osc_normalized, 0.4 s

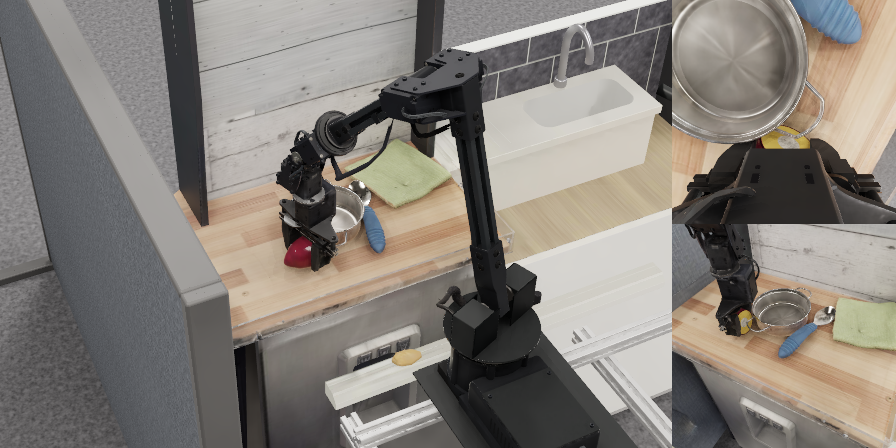R 269 98 21, 2 0 -100, -95 -30 -2, 43. Camera -697 520 1002, 68 -32 -66, -43 -90 0

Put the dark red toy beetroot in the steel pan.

[0.020, -0.041, 0.239, -0.002, 0.006, 0.005, 1.00]
